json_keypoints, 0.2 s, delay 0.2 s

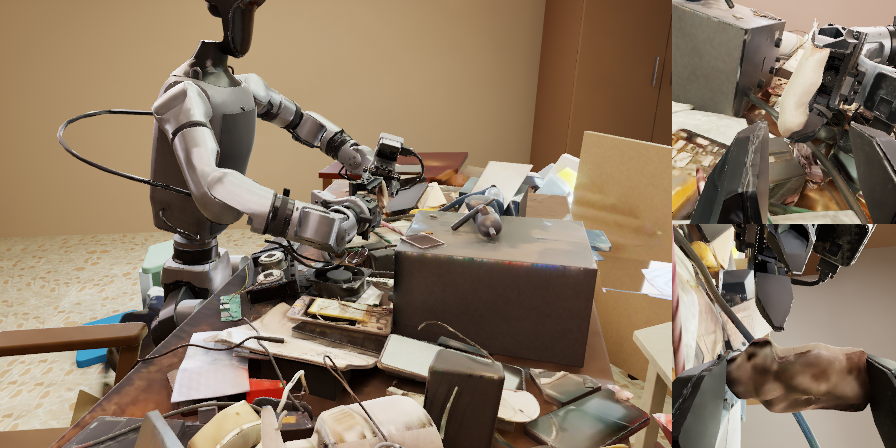R 309 -13 124, 29 96 5, 3 -6 100, 64. L 303 43 125, 18 -98 2, -95 -17 26, 41. Camera 480 -1065 443, -22 92 -33, 97 23 0
{"right": {"points": [274.4, -128.2, 118.3, 307.5, -10.8, 82.4, 310.0, -16.0, 166.2]}, "left": {"points": [281.9, 160.8, 122.6, 274.1, 37.7, 133.1, 332.3, 47.8, 117.3]}}

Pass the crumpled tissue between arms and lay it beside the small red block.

{"right": {"points": [277.3, -127.9, 125.3, 308.3, -10.7, 111.8, 308.9, -13.9, 155.1]}, "left": {"points": [283.5, 156.1, 125.4, 275.6, 33.1, 138.4, 334.3, 43.1, 122.7]}}
